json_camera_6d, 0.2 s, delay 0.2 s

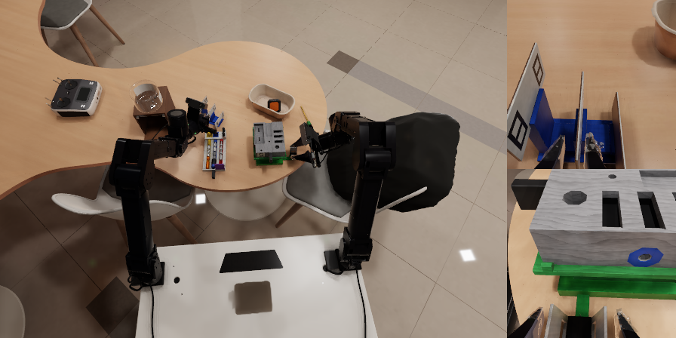R 149 -62 1025, -88 28 39, -5 -86 51, 48. L -184 -204 1091, 39 -54 75, 91 37 -20, 15. Camera 927, -1 -47 -88
{"right": {"position": [0.149, -0.062, 1.025], "rotation": [-0.478, -0.429, -0.766, -0.046, -0.859, 0.510], "gripper": 0.048}, "left": {"position": [-0.184, -0.204, 1.091], "rotation": [0.171, -0.755, -0.633, 0.906, 0.373, -0.200], "gripper": 0.015}}

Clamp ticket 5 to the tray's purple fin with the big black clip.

{"right": {"position": [0.149, -0.064, 1.023], "rotation": [-0.477, -0.425, -0.770, -0.040, -0.864, 0.502], "gripper": 0.000}, "left": {"position": [-0.184, -0.204, 1.092], "rotation": [0.166, -0.761, -0.627, 0.909, 0.365, -0.201], "gripper": 0.000}}
